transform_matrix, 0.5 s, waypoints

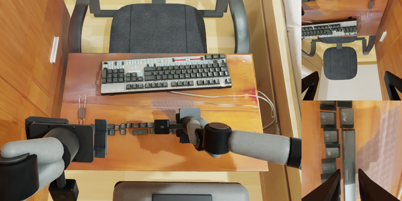R 372 13 17, 30 26 -92, 95 4 32, 24. L 277 247 350, 57 1 -82, 2 100 2, 89. Camera 148 95 852, 34 2 -94, 2 -100 -1
right matrix: -0.117 0.947 0.300 0.372 0.964 0.036 0.262 0.013 0.237 0.320 -0.917 0.017; gripper: 0.024
left matrix: -0.821 0.021 0.570 0.277 0.031 0.999 0.008 0.247 -0.570 0.024 -0.822 0.350; gripper: 0.089

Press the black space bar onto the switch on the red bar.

right matrix: -0.123 0.942 0.313 0.372 0.964 0.038 0.264 0.014 0.237 0.334 -0.912 0.016; gripper: 0.022
left matrix: -0.822 0.021 0.570 0.277 0.031 0.999 0.008 0.247 -0.569 0.024 -0.822 0.349
